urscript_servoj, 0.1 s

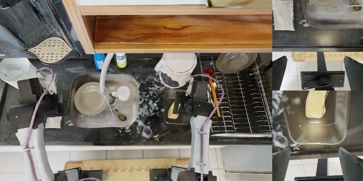R joints -11 83 78 -63 -6 0, 293 -271 363, 39 3 -92, -16 -98 -10, 73. L joints 11 85 110 -87 6 9, 276 267 488, 48 -2 -88, -1 -100 2, 87. Camera 35 -47 1291, 36 -1 -93, -2 -100 0
servoj([-0.1962, 1.4479, 1.3678, -1.1035, -0.0970, 0.0073]) # right
rq_move(40) # right
servoj([0.1869, 1.4872, 1.9240, -1.5189, 0.1102, 0.1647]) # left
rq_move(0) # left

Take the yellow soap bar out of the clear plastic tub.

servoj([-0.1870, 1.4665, 1.2947, -1.0270, -0.0879, 0.0699]) # right
rq_move(42) # right
